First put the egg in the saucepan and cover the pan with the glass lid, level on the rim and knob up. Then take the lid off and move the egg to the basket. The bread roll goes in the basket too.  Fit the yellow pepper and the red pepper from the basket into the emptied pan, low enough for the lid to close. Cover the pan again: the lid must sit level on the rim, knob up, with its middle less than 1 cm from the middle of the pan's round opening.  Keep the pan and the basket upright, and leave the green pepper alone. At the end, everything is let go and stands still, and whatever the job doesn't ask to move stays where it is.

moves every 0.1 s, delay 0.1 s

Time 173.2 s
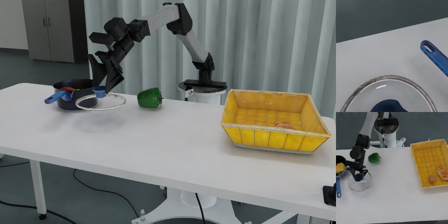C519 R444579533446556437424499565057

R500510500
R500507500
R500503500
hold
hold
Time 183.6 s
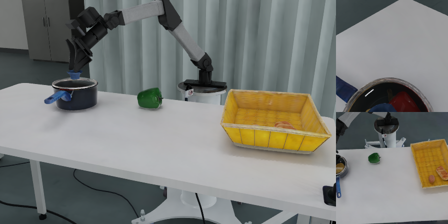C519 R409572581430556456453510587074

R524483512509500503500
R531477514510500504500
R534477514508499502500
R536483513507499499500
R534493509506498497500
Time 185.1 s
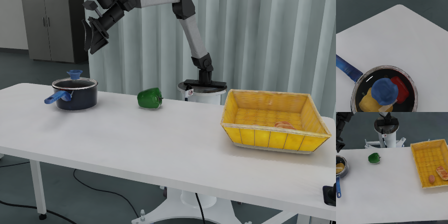C519 R424556590427556461453500588074

R499504501
R499502501
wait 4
R495508494
R492517489500499501500
R487525484
R482534479
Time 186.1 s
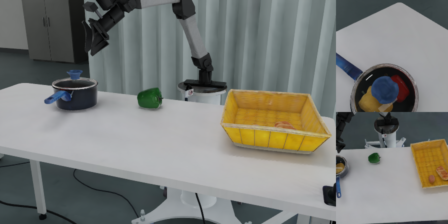C519 R424557589427556461453500588074

R477539477
R476537479
R479523484
R478510485497499503500
R477499484496499506500
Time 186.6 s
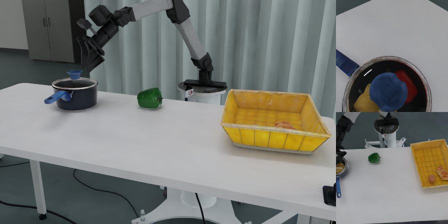C519 R420573585430561463452499588074

R476497483495499506500
R480499486496499505500
R483503487497499503500
R484504488498499503500
R484504487497499503500
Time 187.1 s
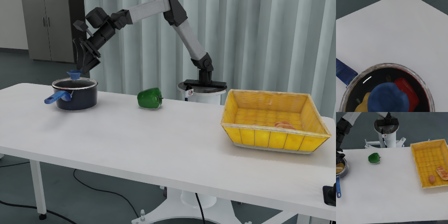C519 R416574583429559462452499588074

R484504488497499503500
R484504488498499503500
R484504487497499503500
R486502488497499503500
R488501490498499503500
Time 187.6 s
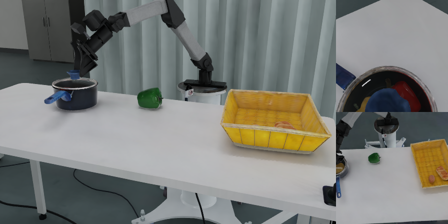C519 R413576581428558462452499588074

R489499491498499503500
R490498491497499503500
R490498491498499503500
R491499491498499502500
R492499492
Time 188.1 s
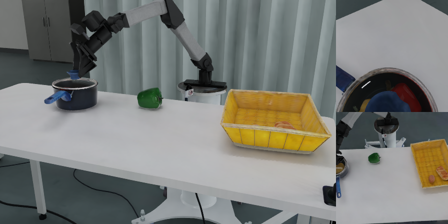C519 R412576581428558461452499588074

R496500494
R499500496
R501500497
R501499498
hold
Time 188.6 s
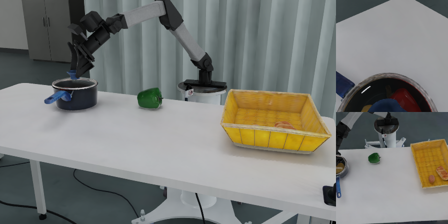C519 R410576579427556461452499588074

hold
hold
R501501500499500500460
R501501500499500500460
R501501500500500500460
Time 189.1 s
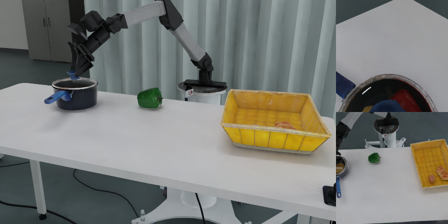C519 R410576579427556461452499588059

R500502501500500500460
R501502501500500500460
R501502501500500500460
R501502501
R502502501
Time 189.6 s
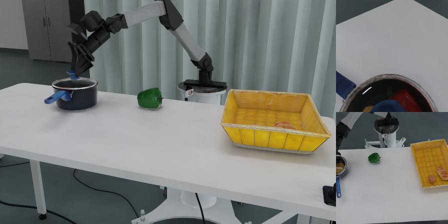C519 R410576579427556460452499588057

R504502501
R505502502
R506502503
R507502503
R507502503
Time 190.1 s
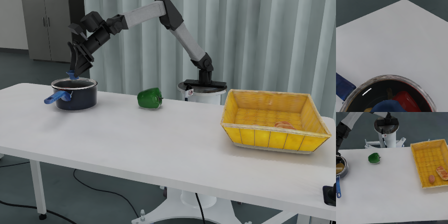C519 R409576579426554460452499588057

R507502503501500497490
R507502503501500497490
R507502503501500497490
R506502503501500497490
R506502503501500497490
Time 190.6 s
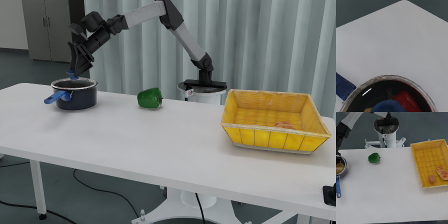C519 R410576579426554460452499588057

R505502502501500497490
R505502502
R505502502
R504502502
R502500501
hold
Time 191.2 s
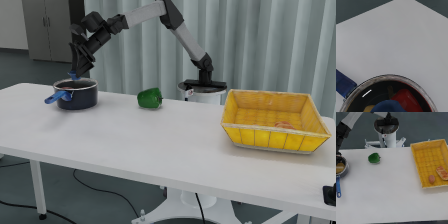C519 R411577579427556460451499587057

hold
hold
R501499501500501500518
R500499501500501500518
R500499500500501500517
R497496498
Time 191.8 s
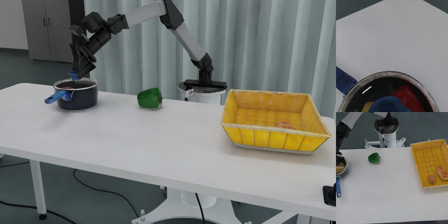C519 R412578580429559461452500588074

R493492496498500505500
R492491496498500505500
R492491496498500505500
R498483500498500505500
R505478504498500505500
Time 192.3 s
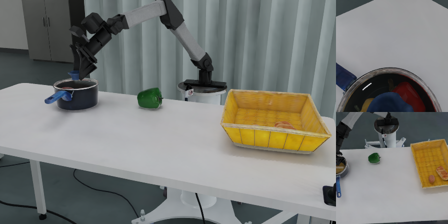C519 R413578580429559461452500588074

R515470510499500503500
R521462513499500503500
R523459515499500503500
R527464517
R526475517
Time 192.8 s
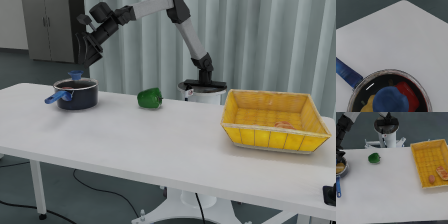C519 R419566583426554459452500588074

R524486516502500497500
R517499512503500496500
R511507508503500495500
R506511505503500495500
R505512505503500496500
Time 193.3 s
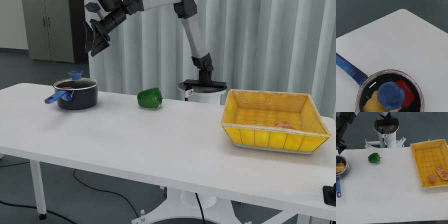C519 R425557587425552459452500588074

R504510505503500496500
R504510504503500496500
R503507504502500497500
R501505503
R500503502
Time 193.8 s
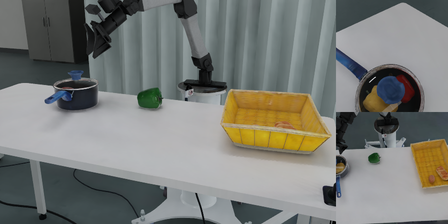C519 R426559587427555460452500588074

R499502501
hold
hold
hold
hold
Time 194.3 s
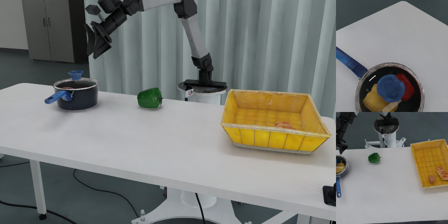C519 R426560588427556460452500588074

hold
hold
hold
hold
hold
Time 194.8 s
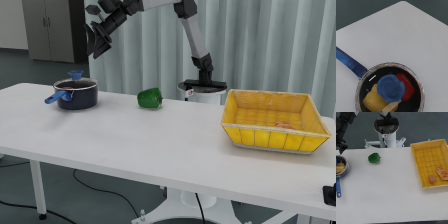C519 R426560588427556460452500588074

hold
hold
hold
hold
hold
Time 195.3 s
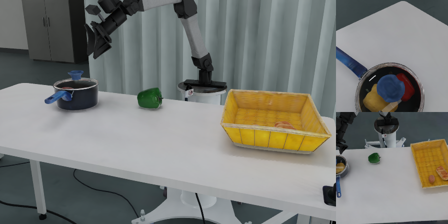C519 R426560588427556460452500588074

done
